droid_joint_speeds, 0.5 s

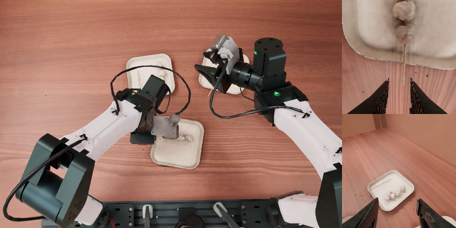R joints 15 86 50 8 -39 -17, 379 -49 218, 52 78 -36, 83 -56 -2, 44. L joints -31 96 55 -49 -1 64, 239 113 48, 1 0 -100, -100 7 -1, 27. Camera 19 28 894, 31 1 -95, -2 -100 -2

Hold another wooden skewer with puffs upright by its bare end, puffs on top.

[0.00, 0.00, 0.00, 0.00, 0.00, 0.00, 0.52, 0.00, 0.06, -0.05, 0.10, 0.00, 0.00, 0.70]
